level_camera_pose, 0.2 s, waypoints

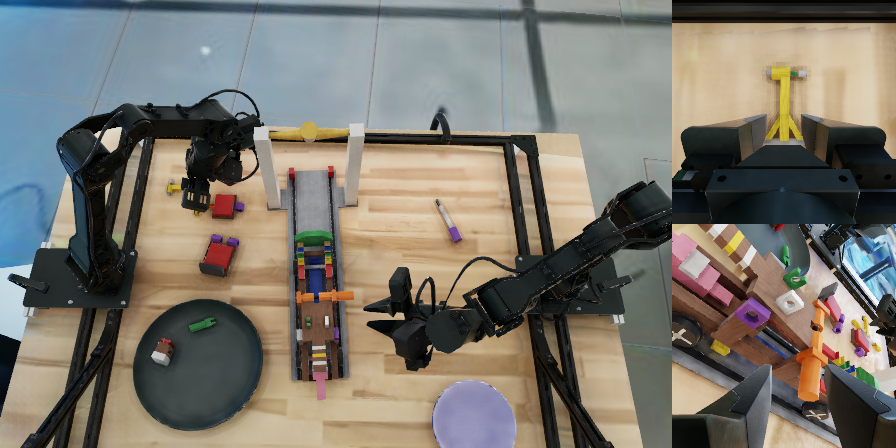R 84 901 214, -86 47 18, -22 -67 71, 28. L -308 998 539, -49 87 1, 2 0 100, 30. Camera 1037, 2 92 40, 100 -2 0
R521725303414547518478433571028 L423750385451587501502500600030

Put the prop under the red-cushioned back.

R521725303414547517478433571029 L422751385451587501501500600029
